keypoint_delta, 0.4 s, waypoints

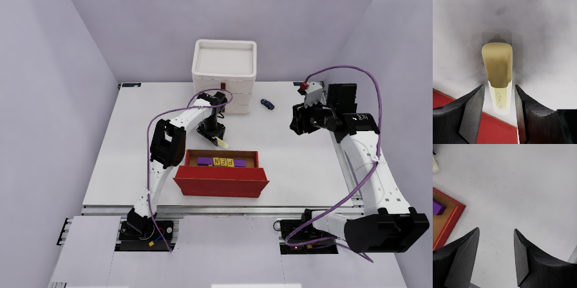R 279 609 441, -33 66 67, 90 1 44, 42. L -8 840 510, -1 100 0, 59 0 81, 37. Camera 853, -1 86 51, 100 2 0

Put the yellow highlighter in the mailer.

R484506509482506481505507501 L500486500501501500496499492
